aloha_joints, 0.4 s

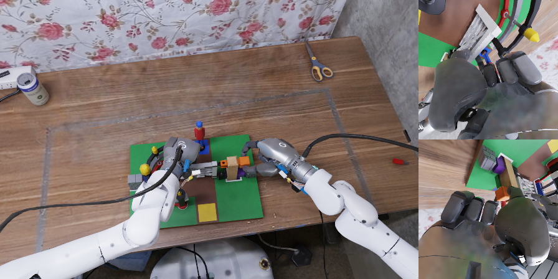R joints -72 -56 -11 -124 -17 -7 3, 476 -134 122, 10 52 -85, -99 13 -4, 24, tips -67 -148 224, -64 -182 227, -24 -140 128, -9 -151 127, 10 -155 115. L joints 12 51 81 -131 44 47 -29, 489 17 118, 0 1 -100, 100 -7 0, 11, tips -62 162 204, -62 182 206, -31 151 116, -11 156 108, 6 158 101. Camera 112 38 1037, 45 -8 -89, -17 -98 0
[0.206, 0.886, 1.405, -2.283, 0.767, 0.828, -0.512, 0.12, -0.062, 0.162, 0.204, -0.062, 0.182, 0.206, -0.031, 0.151, 0.116, -0.011, 0.156, 0.108, 0.006, 0.158, 0.101, -1.265, -0.975, -0.189, -2.164, -0.296, -0.122, 0.050, 0.25, -0.067, -0.148, 0.224, -0.064, -0.182, 0.227, -0.024, -0.140, 0.128, -0.009, -0.151, 0.127, 0.010, -0.155, 0.115]

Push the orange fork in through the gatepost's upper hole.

[0.206, 0.886, 1.405, -2.283, 0.767, 0.828, -0.512, 0.00, -0.062, 0.162, 0.205, -0.062, 0.182, 0.206, -0.031, 0.151, 0.116, -0.011, 0.156, 0.108, 0.006, 0.158, 0.101, -1.263, -0.974, -0.195, -2.165, -0.298, -0.117, 0.049, 0.20, -0.067, -0.148, 0.224, -0.064, -0.182, 0.227, -0.024, -0.140, 0.128, -0.009, -0.151, 0.127, 0.010, -0.155, 0.115]
